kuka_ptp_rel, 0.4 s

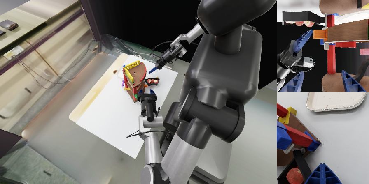R joints -25 -74 68 -98 -7 -5 -4, 345 -222 71, 50 54 -67, 26 -84 -48, 0. L joints -5 56 -52 -123 31 7 -86, 275 9 171, 46 -80 -39, 87 50 1, 54. Camera 104 436 910, 24 -45 -86, -88 -47 0

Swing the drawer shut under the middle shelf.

R: PTP_REL {A1 0.88, A2 2.41, A3 -0.97, A4 6.22, A5 7.95, A6 -7.90, A7 -9.41}
L: GRIP(54.8)
